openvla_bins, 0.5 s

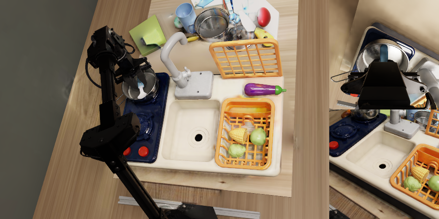R -65 -72 836, 42 56 71, 89 -42 -20, 16. Camera 700, -37 -39 -84

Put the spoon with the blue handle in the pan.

122 122 113 129 128 128 152
